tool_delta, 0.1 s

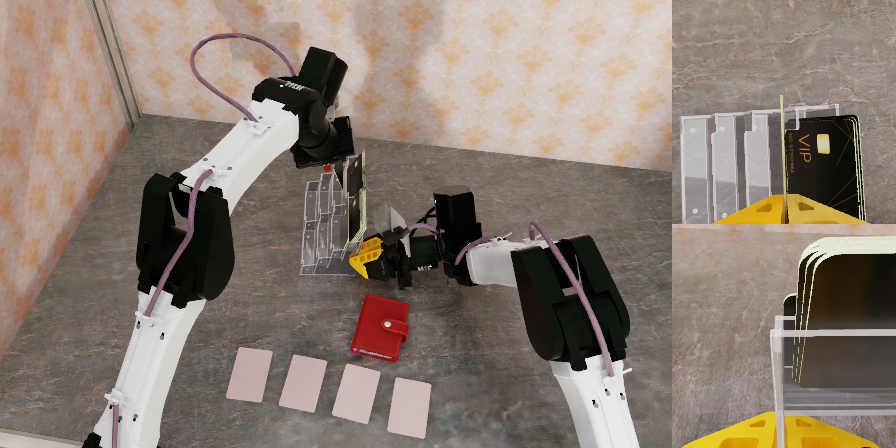R 32 824 634, -98 20 2, 2 -2 100, 2. L -4 723 778, 25 83 50, 96 -27 -3, 1. Camera 868, 0 76 65, 100 0 0

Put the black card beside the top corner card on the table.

R500500500500500500498 L493489495503495500499
